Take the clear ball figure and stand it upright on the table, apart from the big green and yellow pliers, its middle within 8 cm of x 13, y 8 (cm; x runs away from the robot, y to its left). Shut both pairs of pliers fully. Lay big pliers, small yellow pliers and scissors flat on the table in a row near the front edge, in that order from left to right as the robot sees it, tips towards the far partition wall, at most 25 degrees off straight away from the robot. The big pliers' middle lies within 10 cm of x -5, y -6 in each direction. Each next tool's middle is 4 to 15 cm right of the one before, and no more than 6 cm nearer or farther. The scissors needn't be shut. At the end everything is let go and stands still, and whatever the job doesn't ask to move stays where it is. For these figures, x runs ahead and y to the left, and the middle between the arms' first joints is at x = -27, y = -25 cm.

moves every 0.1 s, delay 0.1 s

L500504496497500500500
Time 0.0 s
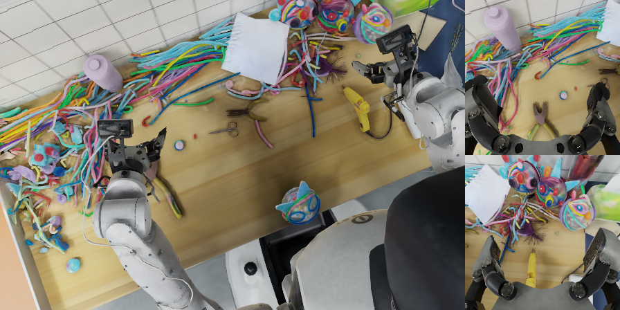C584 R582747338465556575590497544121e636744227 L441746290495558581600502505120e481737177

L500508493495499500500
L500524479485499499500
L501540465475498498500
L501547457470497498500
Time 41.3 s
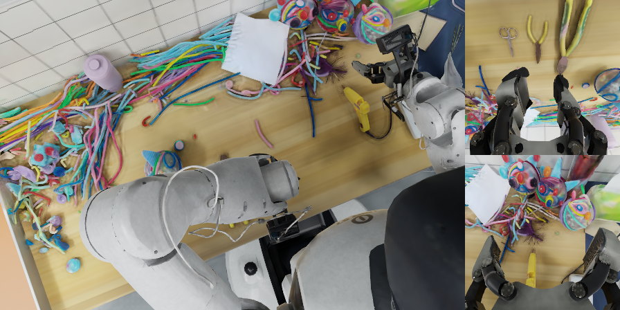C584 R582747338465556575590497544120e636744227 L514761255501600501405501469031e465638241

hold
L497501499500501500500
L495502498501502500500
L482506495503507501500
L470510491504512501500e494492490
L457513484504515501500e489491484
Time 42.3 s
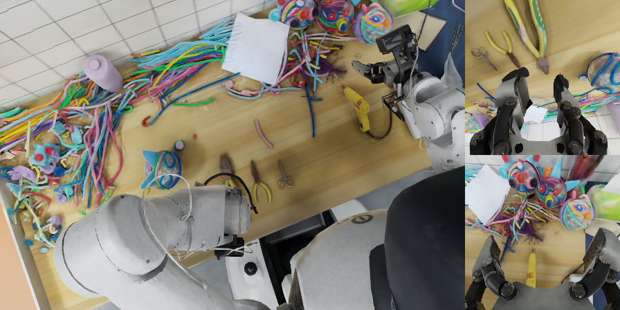C584 R582747338465556575590497544120e636744227 L490768248503599513400502507031e459634233

L444514478506519500500
L442515481506519500500
L442516482505519499500
L441517483505519499500
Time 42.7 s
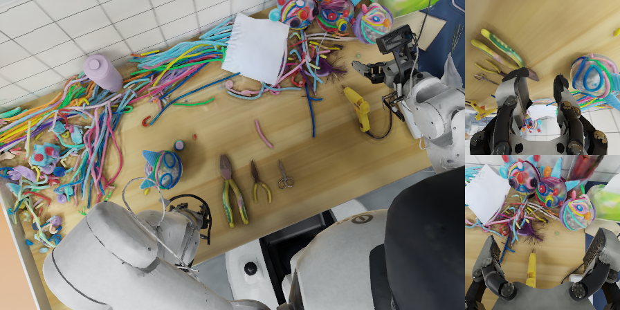C584 R582747338465556575590497544120e636744227 L469774241511597521408502538031e457635232

L441518486505519499500e510535534
L442521492504518498500e528556557
L443524494501521499500
L452529508500517500500
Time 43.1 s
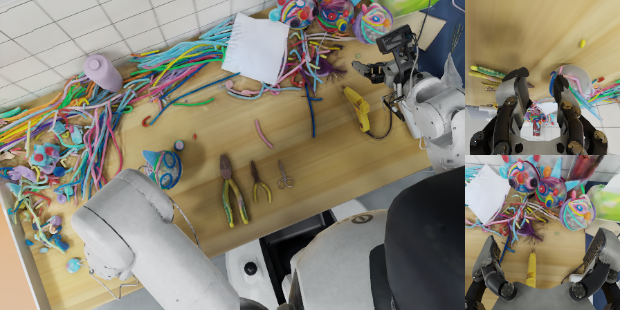C584 R582747338465556575590497544120e636744227 L447780239522594526421501562031e460649243

L461532521500513500500
L480528531501508499500e507542509
L493524531500504500500e514534510
L502516520
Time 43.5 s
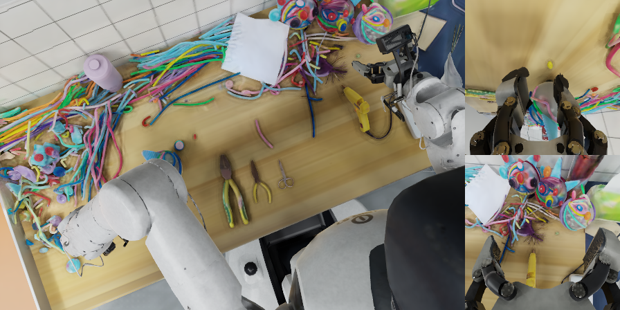C584 R582747338465556575590497544120e636744227 L434791248526594524431501572031e463668249

L502509510
L502504503e508510504
L502502502e508509504
L501502498
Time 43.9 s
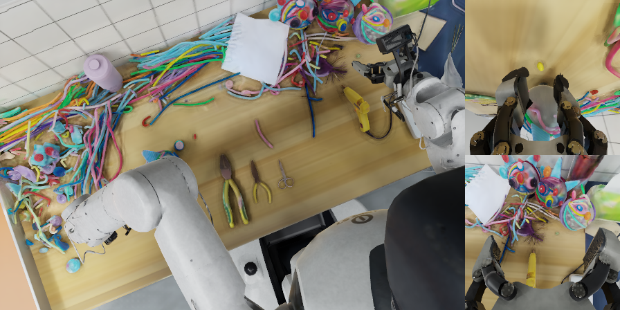C584 R582747338465556575590497544120e636744227 L435794253526594523432501573031e466673251

hold
hold
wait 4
L500501501
L501502501
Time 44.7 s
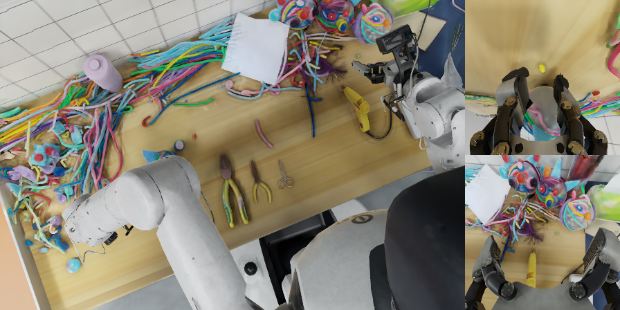C584 R582747338465556575590497544120e636744227 L435794253526594523432501573031e467675252

L503507503e512516505
L506512505e516522506
L507516503
L505515503
